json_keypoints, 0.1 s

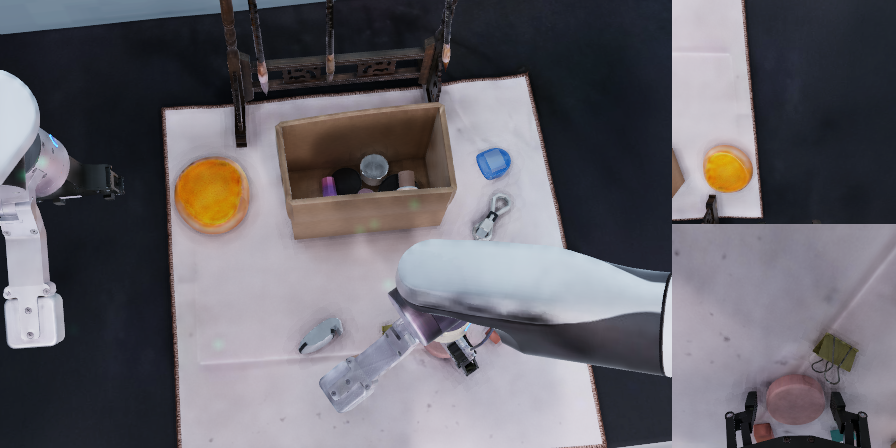R 386 -89 23, 7 -12 -99, 85 53 0, 69. L 513 297 198, 22 0 -97, -5 100 -1, 44. Camera 170 48 999, 35 -1 -94, -4 -100 0
{"right": {"points": [377.1, -74.4, 141.7, 348.0, -112.3, 22.9, 423.9, -65.1, 22.8]}, "left": {"points": [486.3, 296.6, 315.0, 511.4, 329.1, 197.8, 514.9, 265.2, 198.3]}}

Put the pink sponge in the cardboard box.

{"right": {"points": [377.5, -74.5, 139.5, 349.1, -113.3, 20.8, 424.8, -65.8, 20.8]}, "left": {"points": [486.3, 296.7, 315.0, 511.5, 329.0, 197.8, 514.9, 265.4, 198.3]}}
